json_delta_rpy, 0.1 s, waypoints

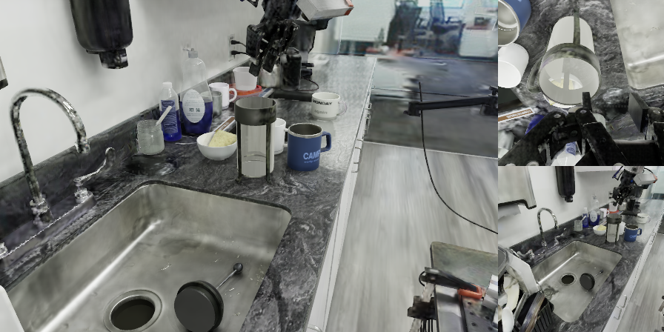R 590 -190 447, 33 -11 -94, 32 95 0, 42. Camera 339 523 601, 33 -83 -45, -93 -37 0

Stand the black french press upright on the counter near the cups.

{"done": true}
